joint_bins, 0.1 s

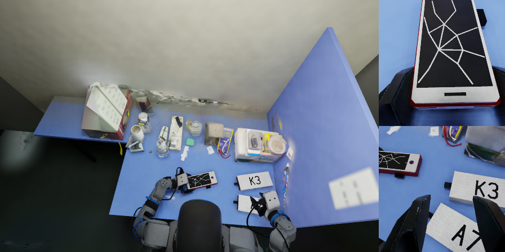R joints 20 -35 -62 -57 28 79 67, 168 -244 184, 72 34 -61, 40 -92 -4, 42. L joints -11 32 -19 1 -3 11 -53, 244 33 13, 25 -83 -49, -96 -29 0, 69. Camera 6 42 1026, 50 2 -87, 8 -100 2

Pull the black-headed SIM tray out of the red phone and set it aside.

130 127 130 127 144 126 111 132 131 129 129 126 128 127 128 180
